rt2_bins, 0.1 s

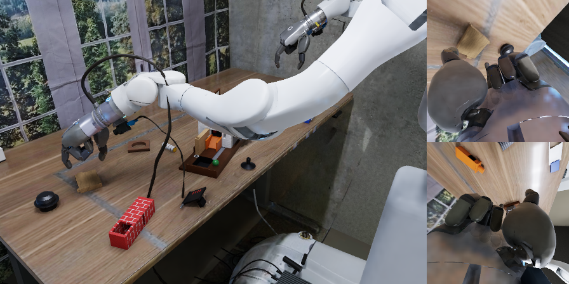R 450 -359 196, -1 1 -100, -94 -33 0, 68, tips -78 -121 231, -78 -203 231, -38 -144 129, -10 -143 128, 2 -156 117. L 669 441 69, 1 0 -100, 43 91 1, 71, tips -75 123 224, -74 208 224, -30 148 125, -9 148 127, 6 160 114. Camera -58 863 550, 51 -71 -48, -81 -58 0

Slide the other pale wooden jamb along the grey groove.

0 128 128 128 128 128 128 67 128 128 128 128 128 128 128 128 128 128 128 128 128 128 128 128 129 126 128 129 129 57 128 128 128 128 128 128 128 128 128 128 128 128 128 128 128
